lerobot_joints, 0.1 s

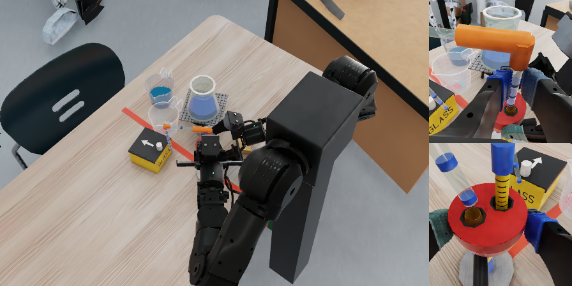R joints 3 33 -49 92 21 6 7, 272 -11 124, 63 69 -34, 74 -67 0, 62. L joints 0 -53 48 111 -32 0 -15, 247 15 219, 63 -76 -15, -77 -64 0, 10. Camera -186 544 1206, 35 -44 -83, -78 -63 1
{"right_j1.pos": 3.4, "right_j2.pos": 33.4, "right_j3.pos": -48.7, "right_j4.pos": 92.1, "right_j5.pos": 21.2, "right_j6.pos": 5.6, "right_j7.pos": 6.5, "right_grip.pos": 67, "left_j1.pos": -0.3, "left_j2.pos": -53.0, "left_j3.pos": 48.1, "left_j4.pos": 110.8, "left_j5.pos": -31.9, "left_j6.pos": 0.3, "left_j7.pos": -14.6, "left_grip.pos": 11}

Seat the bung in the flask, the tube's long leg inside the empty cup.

{"right_j1.pos": 3.0, "right_j2.pos": 33.7, "right_j3.pos": -49.1, "right_j4.pos": 91.7, "right_j5.pos": 21.1, "right_j6.pos": 5.3, "right_j7.pos": 4.7, "right_grip.pos": 23, "left_j1.pos": -0.8, "left_j2.pos": -51.9, "left_j3.pos": 48.8, "left_j4.pos": 109.2, "left_j5.pos": -31.2, "left_j6.pos": -0.3, "left_j7.pos": -15.0, "left_grip.pos": 0}
